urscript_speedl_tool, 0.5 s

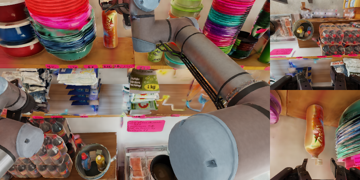R -86 268 772, -42 38 82, -89 0 -45, 55. L -386 601 466, -3 89 45, -100 -2 -3, 54. Camera 863, 3 70 71, 100 -5 0

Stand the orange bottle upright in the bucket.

speedl(in_tool([-0.032, -0.001, 0.077, 0.00, 0.00, 0.00]), a=5) # right
rq_move(103) # right
speedl(in_tool([0.000, 0.000, 0.000, 0.00, 0.00, 0.00]), a=5) # left
rq_move(95) # left
